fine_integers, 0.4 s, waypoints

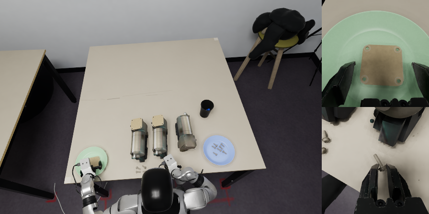R 210 -41 48, 59 32 -74, 46 -89 -2, 10. L 254 386 37, 77 13 -63, 17 -98 1, 81. Camera -86 -8 1174, 52 -2 -85, -7 -100 -2
21021,-4148,4818,-26954,-6450,-10274,1048,25413,38624,3721,-27689,-2481,-13204,8080

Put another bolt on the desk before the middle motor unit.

21192,-1340,3309,-26986,-6670,-10295,0,25406,38632,3704,-27678,-2473,-13214,8180
